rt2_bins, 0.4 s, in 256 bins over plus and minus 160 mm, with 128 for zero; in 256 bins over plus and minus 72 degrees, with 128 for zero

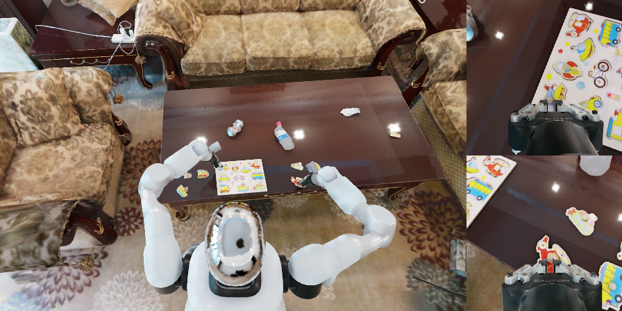R 544 -359 521, 32 23 -92, 58 -81 0, 11. L 643 90 524, 18 -35 -92, -89 -45 0, 12. Camera -92 -2 1929, 50 2 -87, 2 -100 -1

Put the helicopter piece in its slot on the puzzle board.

0 146 168 150 128 128 135 255 127 128 132 128 128 128 179
